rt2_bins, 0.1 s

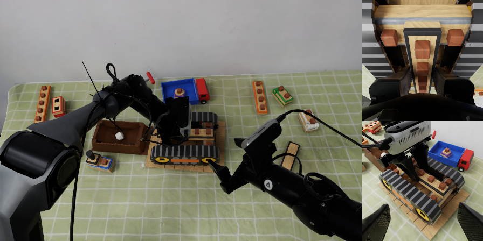R 273 -73 163, 65 56 -51, 66 -75 0, 77. L 381 28 69, -2 -51 -86, 100 -3 -1, 31. Camera 13 -3 711, 54 5 -84, 1 -100 -5

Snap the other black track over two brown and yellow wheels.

0 128 128 128 128 128 128 57 128 128 128 128 128 128 210
